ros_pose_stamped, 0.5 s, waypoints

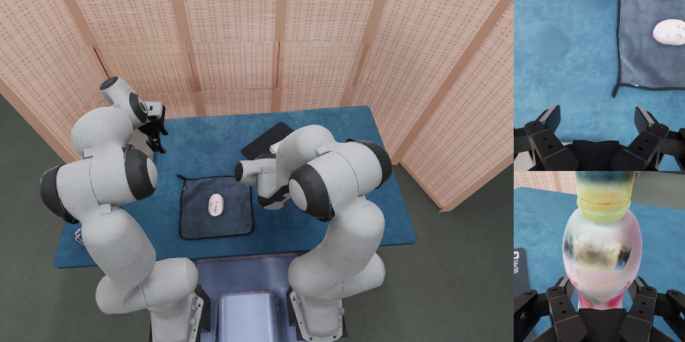R 422 -254 126, 21 -78 -58, -96 -27 2, 60. L 577 298 213, 0 -28 -96, -100 0 0, 85. Camera -183 -26 1176, 53 -3 -85, -6 -100 0
right_pose: {position: {x: 0.4219, y: -0.2535, z: 0.1256}, orientation: {x: 0.712, y: -0.535, z: 0.358, w: 0.282}}
right_gripper: {position: 0.0598}
left_pose: {position: {x: 0.5774, y: 0.2982, z: 0.2129}, orientation: {x: 0.701, y: -0.699, z: 0.101, w: 0.100}}
left_gripper: {position: 0.0848}

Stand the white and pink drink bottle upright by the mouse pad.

right_pose: {position: {x: 0.4352, y: -0.2493, z: 0.0861}, orientation: {x: 0.697, y: -0.533, z: 0.381, w: 0.290}}
right_gripper: {position: 0.0206}
left_pose: {position: {x: 0.5776, y: 0.2982, z: 0.2127}, orientation: {x: 0.700, y: -0.700, z: 0.100, w: 0.100}}
left_gripper: {position: 0.0847}
